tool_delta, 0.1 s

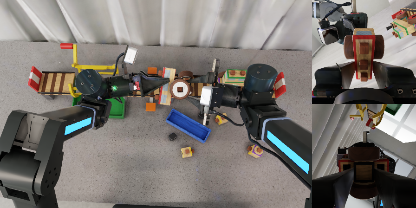R 64 559 239, -95 17 24, -13 49 -86, 31. L 18 550 258, 99 -7 12, 0 86 51, 31. Camera 845, -1 94 33, 100 1 0

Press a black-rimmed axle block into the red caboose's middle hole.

R500500500500500500469 L500500500500500500469
